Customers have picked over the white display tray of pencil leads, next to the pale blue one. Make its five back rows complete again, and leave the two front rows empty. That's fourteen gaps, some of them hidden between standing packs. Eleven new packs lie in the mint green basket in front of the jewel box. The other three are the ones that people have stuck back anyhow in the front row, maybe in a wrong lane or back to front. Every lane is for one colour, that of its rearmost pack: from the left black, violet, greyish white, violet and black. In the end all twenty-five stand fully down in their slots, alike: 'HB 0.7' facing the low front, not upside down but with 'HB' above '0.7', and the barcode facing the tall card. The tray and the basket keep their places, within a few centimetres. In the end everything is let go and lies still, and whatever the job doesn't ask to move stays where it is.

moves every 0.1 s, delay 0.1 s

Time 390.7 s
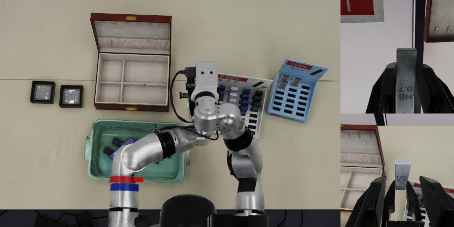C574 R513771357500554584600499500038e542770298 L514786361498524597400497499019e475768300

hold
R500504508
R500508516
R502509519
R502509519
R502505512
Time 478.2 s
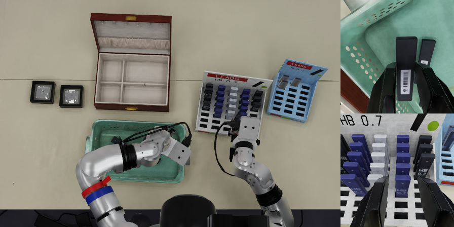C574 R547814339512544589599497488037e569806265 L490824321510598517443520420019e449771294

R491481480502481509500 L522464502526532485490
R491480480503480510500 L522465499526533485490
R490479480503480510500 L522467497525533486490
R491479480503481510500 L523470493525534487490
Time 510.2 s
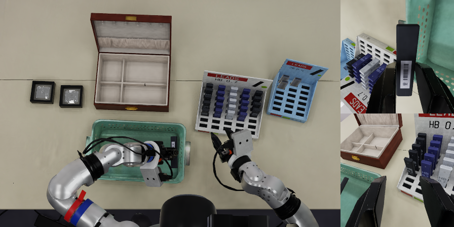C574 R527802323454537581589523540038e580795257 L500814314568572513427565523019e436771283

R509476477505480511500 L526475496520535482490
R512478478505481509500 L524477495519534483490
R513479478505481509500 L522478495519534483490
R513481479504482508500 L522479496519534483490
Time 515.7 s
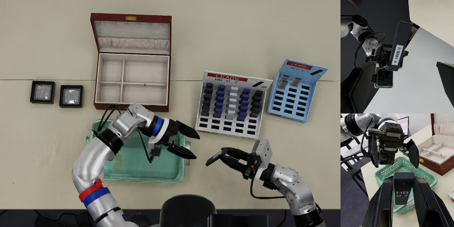C574 R529789308414513549551537578019e583791248 L512795314589531466508561579069e447772293

R515502519501518492490 L485510497470474511500
R516503520500520491490 L484510497470474511500
R518504520499521491490 L483509497470474511500
R519505520499522491490 L484508497470474511500
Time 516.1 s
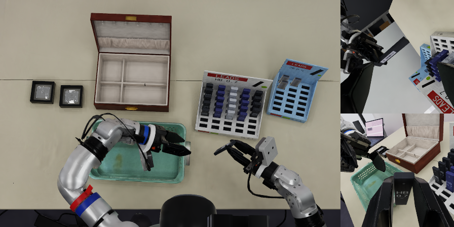C574 R534791315430522568571530564019e584790247 L505798316592538488473581551069e440769287

R519505521499522491490 L484509497470474511500
R519505521499522491490 L484508498470473510500
R518505521499522491490 L484508498471473510500
R518506521499522491490 L484509499471472510500
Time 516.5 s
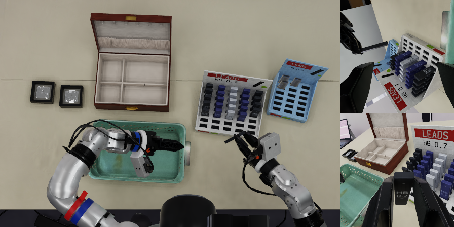C574 R540793323454530583588522541019e584789249 L497801316586551504448585510069e435766282

R519506520499522491490 L483510499470472510500
R519507520498522491490 L482511499470471510500
R519508519498522491490 L482512499470471510500
R519508518498521492490 L482513498470471511500
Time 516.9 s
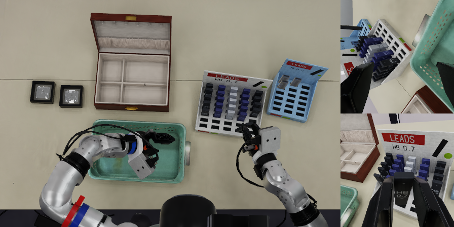C574 R546794331480534592598511517019e584789255 L490804317573567514441572464069e433762277

R520510517498520492490 L481513498470471511500
R518509516498519493490 L480513499470471511500e500499499
R516508515498517493490 L479513499470470512500e502500503
R515506513499515493490 L481510501472471512500
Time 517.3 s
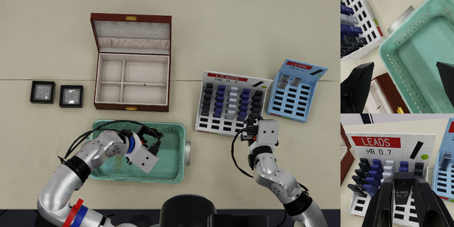C574 R551796337503538593600504496019e582790262 L483808317556582512452544424069e433760277

R514506511499514494490 L482509500473472512500
R512505509499512495490 L482508500476475510500
R511503509500510495490 L482509501478476509500
R508501506500506496490 L485508501483481508500
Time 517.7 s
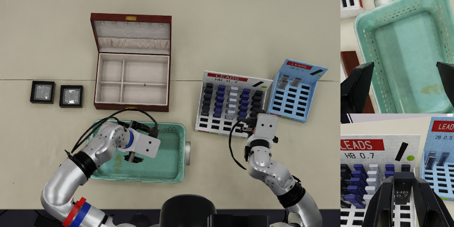C574 R555798340517539590598498482019e580792266 L477811317542591502475513404069e435759280

R505500503501503498490 L488506501486485507500
R502498501e497505501 L492504500492491504500
R502497501e497505501 L496502501496496502500
R502496502
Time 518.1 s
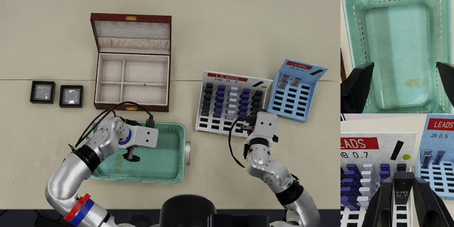C574 R555799341519540590598497481019e579792268 L475812317537593496487501401069e437759282

R503495502
R502497501
R501498501
hold
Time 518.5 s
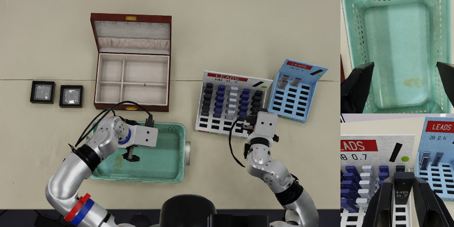C574 R556798341520538590598496479019e579793268 L474812317536593495487500401069e437759282

hold
hold
R500510501
R501521502500500499490
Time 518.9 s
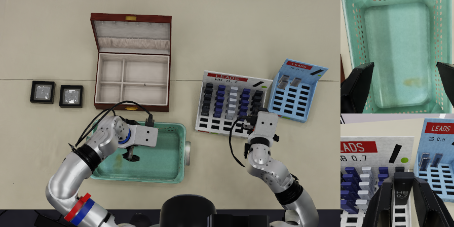C574 R556799341521538590598496479019e578794267 L474812317536593495487500401069e437759283

R501532503
R500536503
R500531503
R500524502
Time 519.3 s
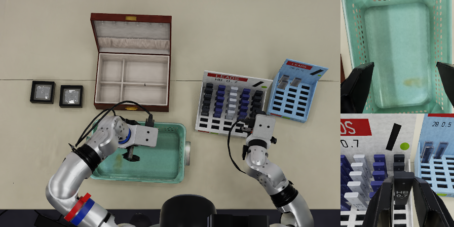C574 R557811342521538590598496479019e577798265 L474812317536593495487500401069e437759283

R499513501
R498507500
R498503500
R498502499
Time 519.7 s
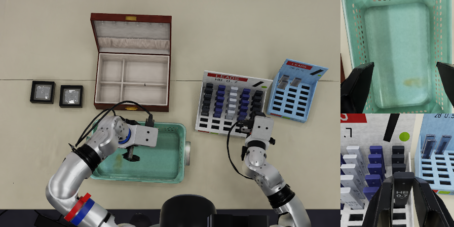C574 R557813343522537590597495478019e576800264 L474812317536593495487500401069e437759283

R498502499
R497502499
R498501499
hold
